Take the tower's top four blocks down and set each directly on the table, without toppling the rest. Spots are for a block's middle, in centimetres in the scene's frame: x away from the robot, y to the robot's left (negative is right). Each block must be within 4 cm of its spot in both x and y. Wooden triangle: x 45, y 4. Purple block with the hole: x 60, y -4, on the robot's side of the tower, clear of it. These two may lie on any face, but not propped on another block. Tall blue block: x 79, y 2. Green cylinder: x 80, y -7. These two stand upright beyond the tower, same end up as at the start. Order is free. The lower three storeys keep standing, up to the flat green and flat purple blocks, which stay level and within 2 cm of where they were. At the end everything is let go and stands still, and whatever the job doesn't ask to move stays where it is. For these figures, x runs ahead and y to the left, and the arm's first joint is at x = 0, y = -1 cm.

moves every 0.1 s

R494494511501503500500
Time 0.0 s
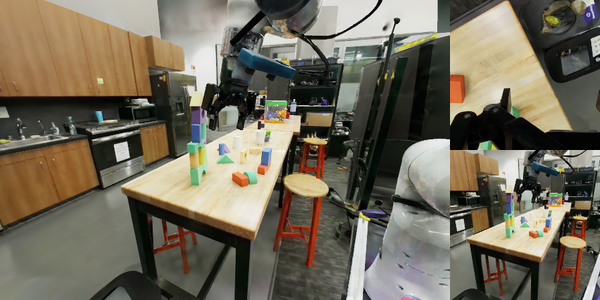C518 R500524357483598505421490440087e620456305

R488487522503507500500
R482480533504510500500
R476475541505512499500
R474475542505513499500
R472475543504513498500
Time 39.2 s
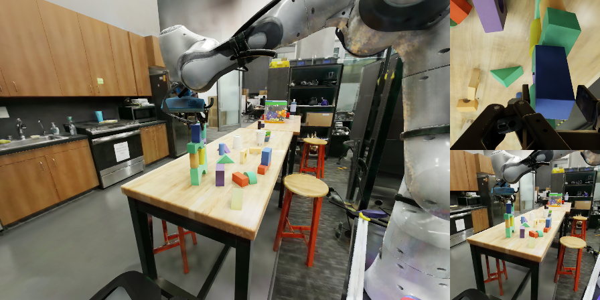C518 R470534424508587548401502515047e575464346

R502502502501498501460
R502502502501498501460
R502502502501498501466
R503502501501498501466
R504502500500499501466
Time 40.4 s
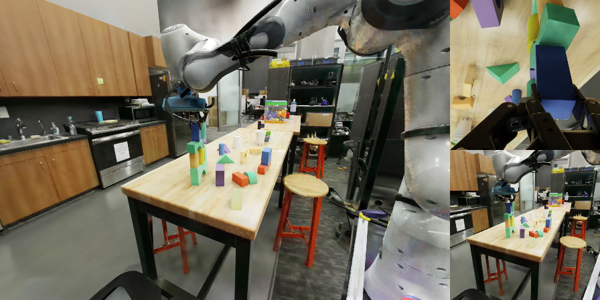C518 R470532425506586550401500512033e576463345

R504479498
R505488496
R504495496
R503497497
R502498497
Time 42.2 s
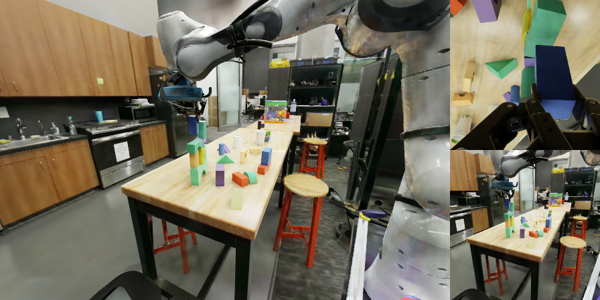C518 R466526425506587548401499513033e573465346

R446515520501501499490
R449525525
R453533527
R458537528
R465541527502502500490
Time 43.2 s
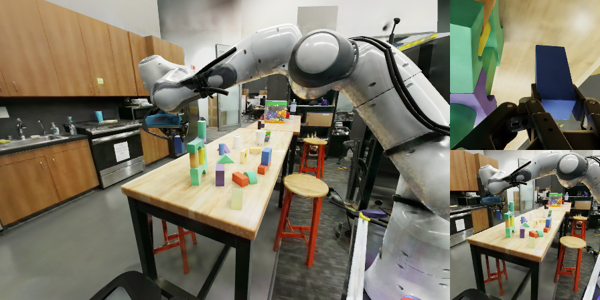C518 R448552438509588546401503514033e552488359

R481548518504502503490
R483549516504502503490
R484548514505502503490
R486535511505501503490
R487530508505501503490
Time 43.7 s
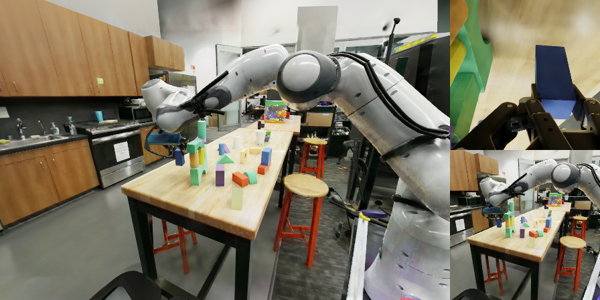C518 R446568441510588546401503515033e548495362

R488526506504501503490
R489524505504501503490
R489523504505501502490
R490521504505501502490
R490517504505500502490
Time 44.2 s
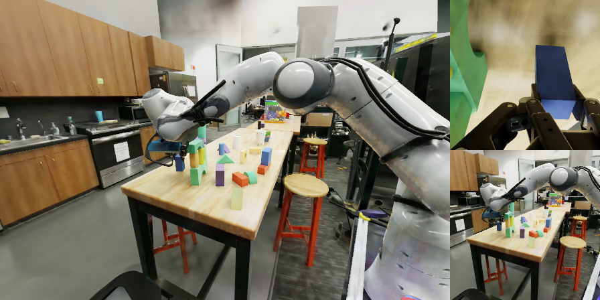C518 R445575442510588546401503515033e547498363

R490515504504500503490
R490513504504500503490
R491514504504501503490
R491513503504501503490
R491513503504501503490
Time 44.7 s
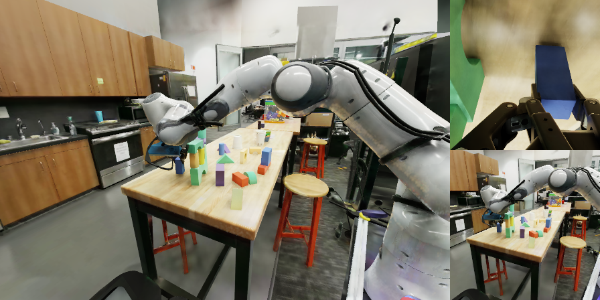C518 R445579442510588546401503515033e546499364

R492511503504500502490
R492509503505500502540
R492507503505500502540
R491506503504500503540
R492505502504500503534
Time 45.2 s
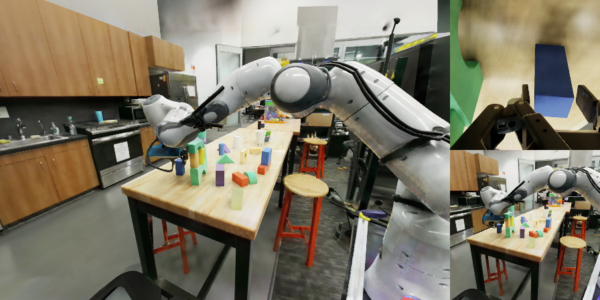C518 R445580442510588546401503515057e546500364

R492505502504500503524
R493505502504501502515
R493506502504501502505
R493506502504501502500
R493506502504501502500
R493505502504500502500
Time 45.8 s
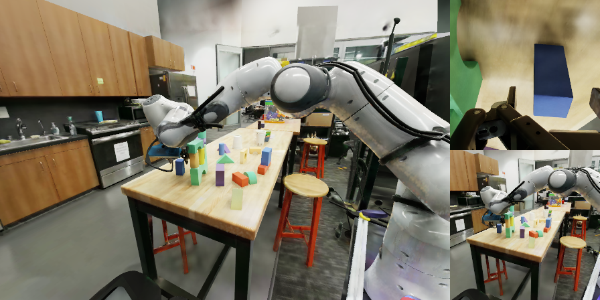C518 R444580442509588546401503515077e546500364

R493505502504500502500
R493505501503500502500
R494504502503500502500
R495503502503500502500
R495503502503500502500
R495503502503500502500
R495504501
R496504501
R496504501
R496504501
R496504501
R496504501
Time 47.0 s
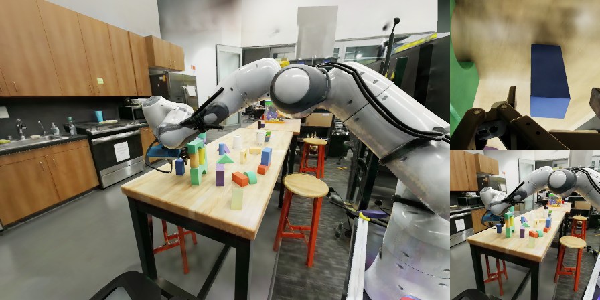C518 R444580443509587548401501516077e546500364

R496504501
R497504500
R498503499
hold
hold
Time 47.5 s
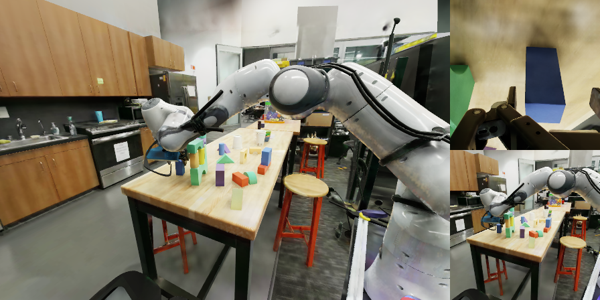C518 R442582443508587550401500515077e545501363

hold
R501499501
R501499501
R501499500
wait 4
R501484500
R501469500
R501454498493504503500
R503444495487507505500
R505441489481509507500
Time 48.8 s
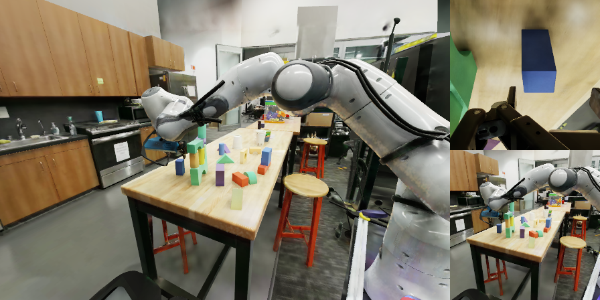C518 R442571443506588546402496521077e547498363

R506442485477510509500
R508446481476510510500
R509449478475509510500
R512452475475509510500
R514452473475509511500
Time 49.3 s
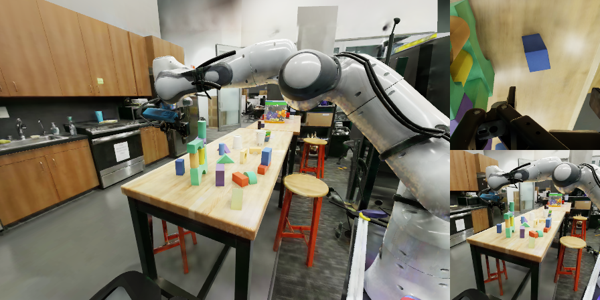C518 R445551438498597523408490537077e551494365

R517452472475509511500
R521452472475509511500
R526452474476510511500
R530453475476511511500
R537457479476511510500
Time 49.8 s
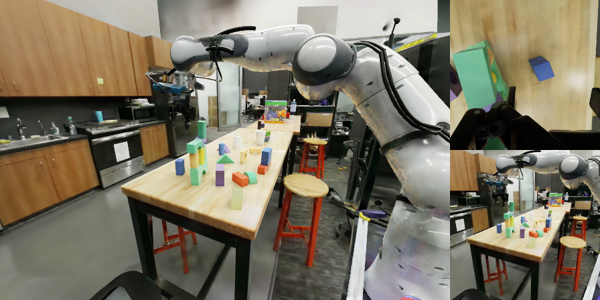C518 R451534433483599498416487552077e561486368

R542459483476511510500
R545465491476510510510
R546470497477510510510
R535480496482507507507
R532488500483506507500
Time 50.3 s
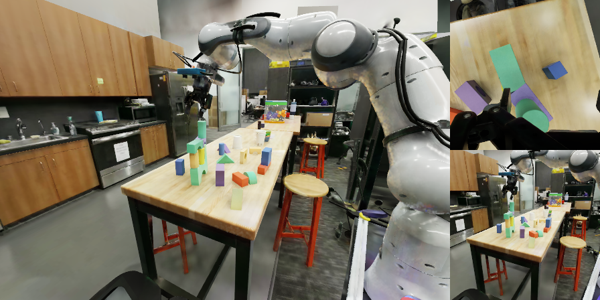C518 R465524436469592478427491567087e573478370

R527492500484504507500
R525494501485504507500
R519493498489501506500
R516495497490500505500
R512496495491499505500
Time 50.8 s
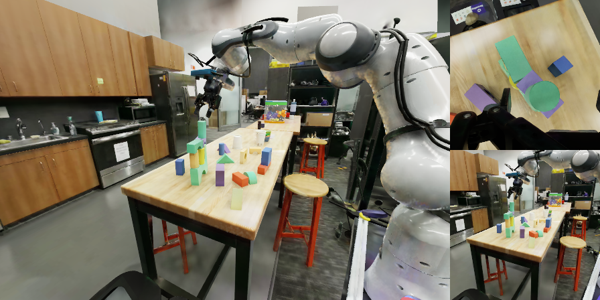C518 R472524441462587469433496574087e579478373

R511497495491499505500
R510497496492499505500
R509497497493499505500
R508496497493498505500
R507496497493498506500
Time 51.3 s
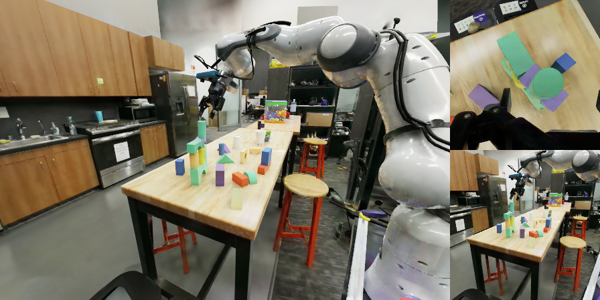C518 R476526443458584466436499576087e581478374

R506496497493498506500
R505496496494498506500
R502495495495497505500
R500494494496497504500
R498493493497497504500
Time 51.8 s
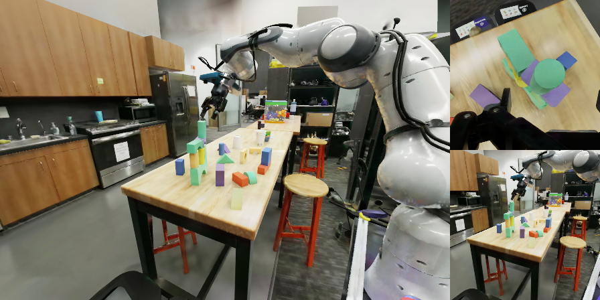C518 R478527444456582464437501577087e583478375

R498493492497497504500
R498493492497497504500
R498493492497497504500
R498492493497497504500
R498492493497497504500
R500493494498497503500
R501494495498497503500
R501494495498497503500
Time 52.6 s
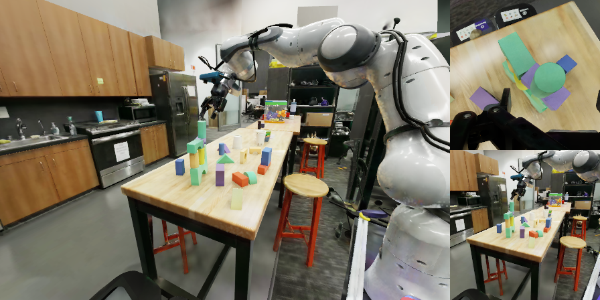C518 R477526443455581463436500577087e583478375

R501494495498497502500
R501494495498497502500
R500494495498497502500
R500494495498497502500
R501494495498497502500
R501495495498497502500
R501495496498497502500
R501495496498497502500
R501495496498497502500
R501494496498497502500
R501495496498497502500
R500494497498498502500
R499494497499498502500
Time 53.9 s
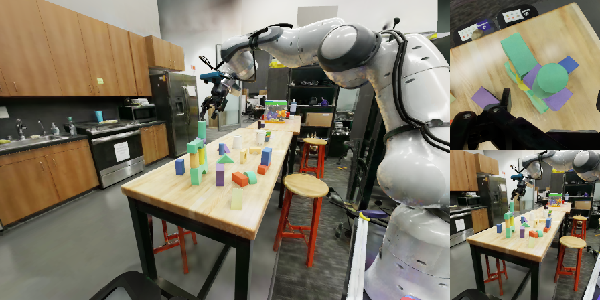C518 R477526442456581462435501576087e583478375

R499495498
R494504495
R488513493
R484521489
R481525489
R483520491
R487512494
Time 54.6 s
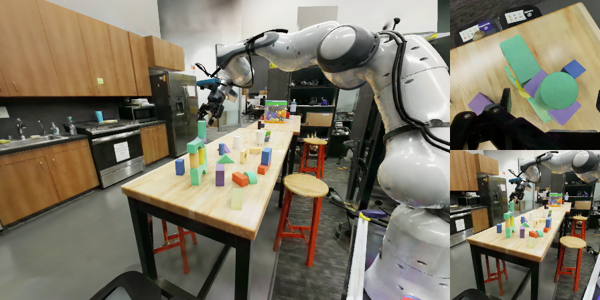C518 R474534439457581460434502575087e582478375

R491505496
R493501499500500503460
R495499499500500503460
R495498500500500502460
R496498500501500502460
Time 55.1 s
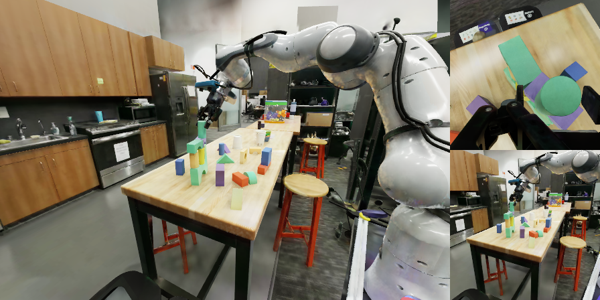C518 R473535438456580460434502575057e581479375

R496498500501500502460
R496498500501500502460
R496498500501500502460
R496498500501500502466
R496498500500500502466
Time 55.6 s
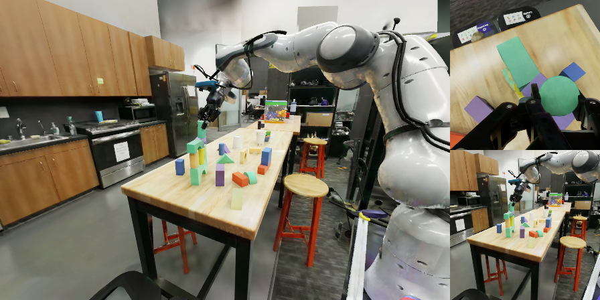C518 R472535438455580460434501575034e581479375

R498499499500500501466
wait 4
R500485500
R500471500
R500472500
R501478499
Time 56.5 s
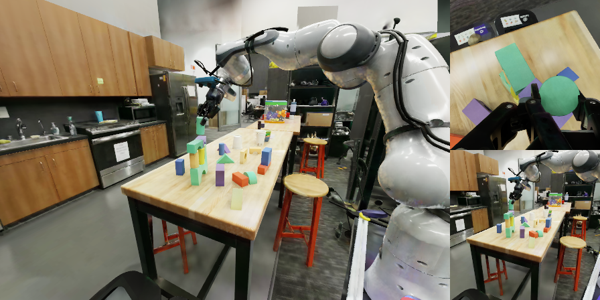C518 R471530439454580461434498575034e581478374

R502487498
R502494498498501498490
R502497499
hold
hold
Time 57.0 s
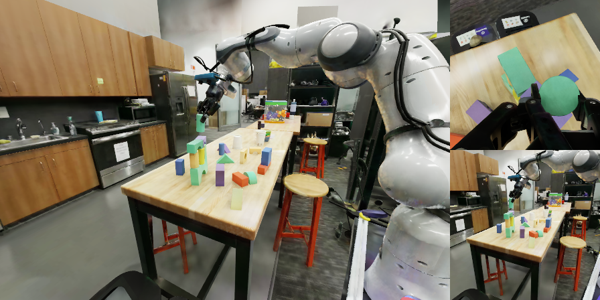C518 R471528438454580461434499575034e581478374

hold
R502497513499504499490
R503494526499507499490
R503496540499510499490
R502501549499512500490
R500506552500512500490
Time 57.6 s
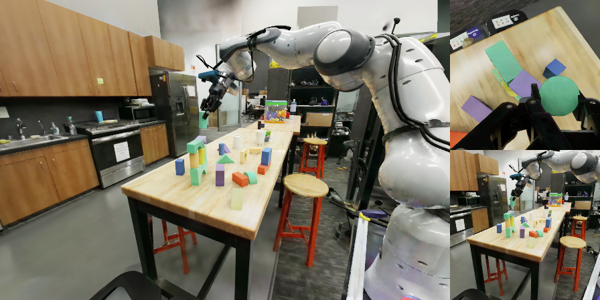C518 R473525448451580465442500582034e581481377

R497518550500512500490
R493527547500513499490
R491533544501513499490
R487540539502513499490
R485545533502513500490
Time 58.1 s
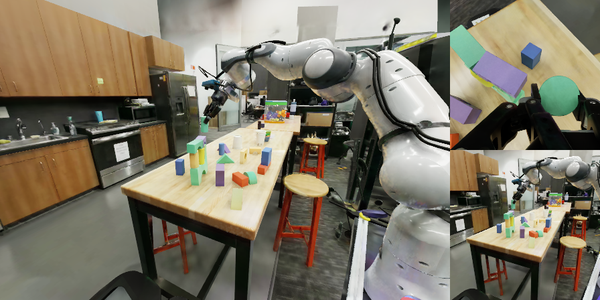C518 R473534461446579471455502589034e578489383

R484546527502513499490
R485549521502509499490
R486551515502506499490
R486551512503503499490
R486552510503502499490
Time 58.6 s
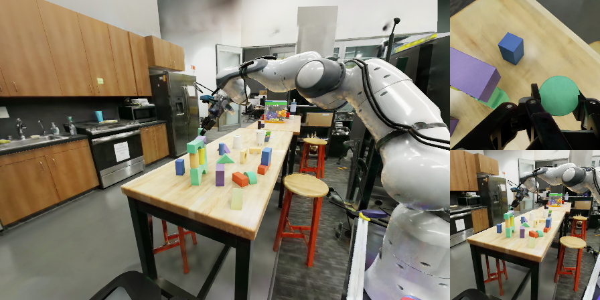C518 R467550466444579475463503593034e575495385

R487549508503501499490
R488545507503501500490
R491538507504500500490
R493532507504499500490
R495527506505499500490
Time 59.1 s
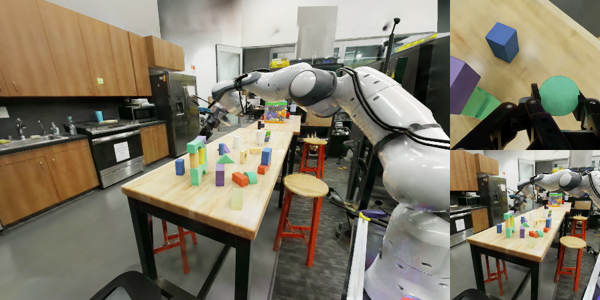C518 R463564467444579475465504594034e572500387

R495523506505499500490
R496520506505499500490
R497519505504499499490
R498518505504499499490
R498517506504499500490
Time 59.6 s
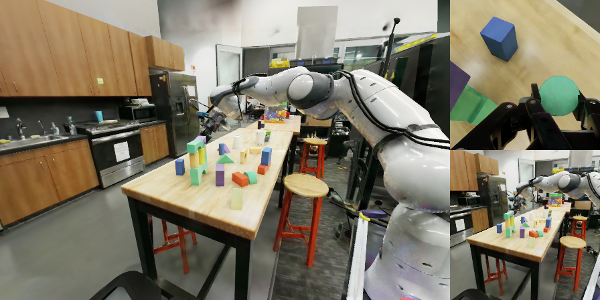C518 R461569466444579475465504594034e571502388

R497517507505499500490
R497515507505499500490
R498513506505499500490
R499510506504499500490
R500508506504499500490
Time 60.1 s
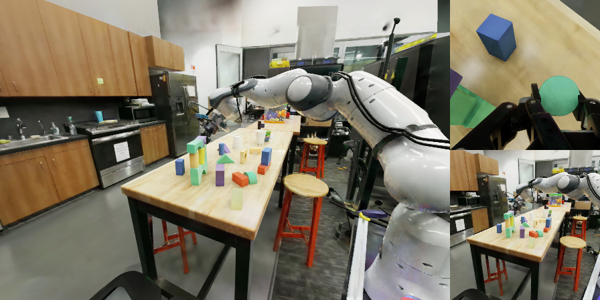C518 R461571466443579476465504594034e571503388

R500507507504499500490
R500507507504499500490
R500507507504499500490
R500507506504499500490
R500507506504499500490
R500507506504499500490
R500506505504499499490
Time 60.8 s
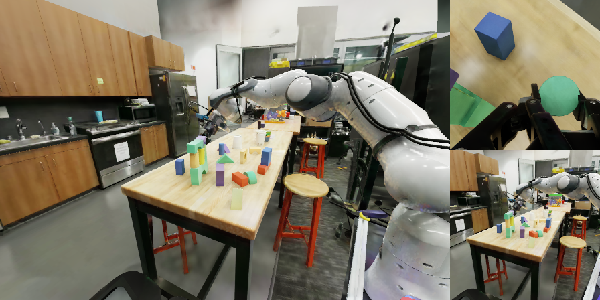C518 R461571467443579476465503594034e571504388

R500505505504499499490
R500505504503499499490
R500505504503499500490
R500504505503499500490
R501504505503499500490
R501504505
R501504505
R500504505
R500504504
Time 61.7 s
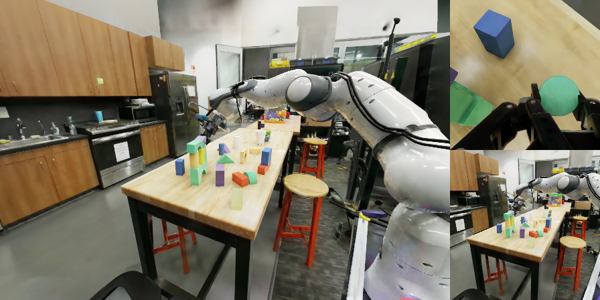C518 R461572467444579477464502593034e570504388

R500504504
R500504503
R500504503
R500503503
R500503503
R500503503
R500503503
R500503503
R500503502
R500502501
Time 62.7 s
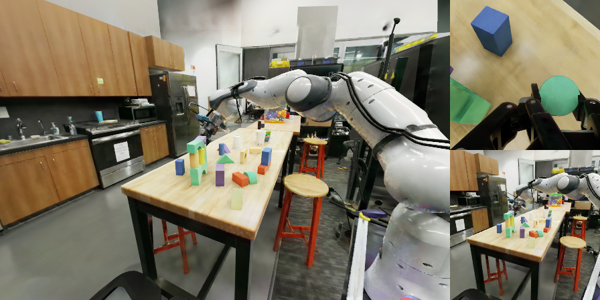C518 R461572468444580478464501593034e570504388

R499502501
R499501500
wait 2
R498504498
R496509495
R494513493
R494515491
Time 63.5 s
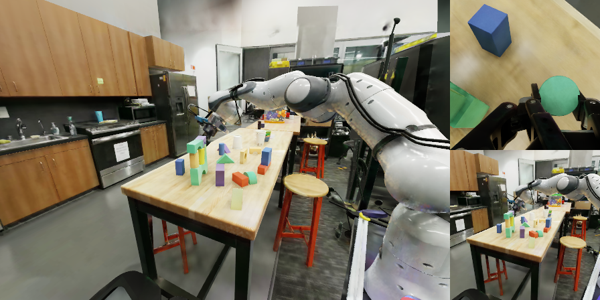C518 R459575467444580478464500593034e570505388

R495514490
R497510492
R499508494
R501508496
R502509497
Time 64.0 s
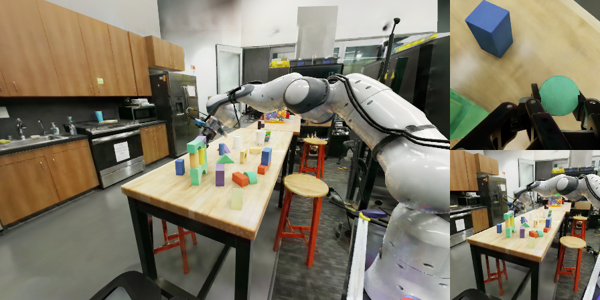C518 R458579466444580478464500593034e569506388

R502509497
R502508497
R502507497
R502504497499501500523
R502502497499501500523
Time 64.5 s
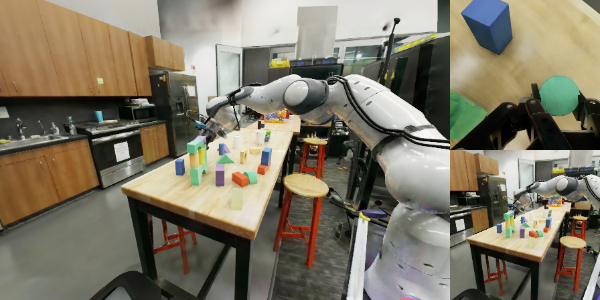C518 R458581466444580478464500593038e569506388

R502501497499500500523
R502500497499500500515
R502500497499500500506
R502500497
R502500497
R502500497
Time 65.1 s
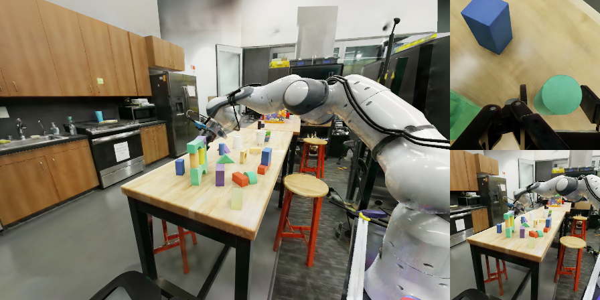C518 R458582465444580478464500593057e569506388

R502500497
R502499498
R501499498
R501498499
R501498499
R501498499
R501498499
R501498499
R501498499
R501497499
R501498499
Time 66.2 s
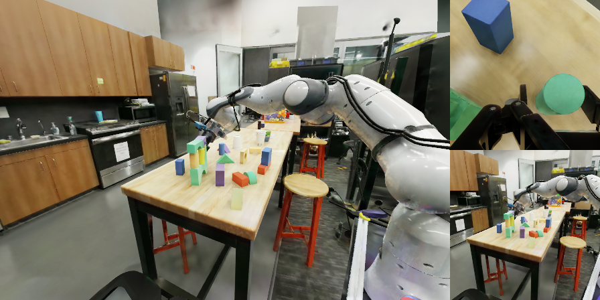C518 R458582465444580478464500593057e569506388

R501498499
R501498499
R501498498
R501498498
R501498499
R501498499
R501485499
R501472499
R503449501500500500530
R506432503500500499530
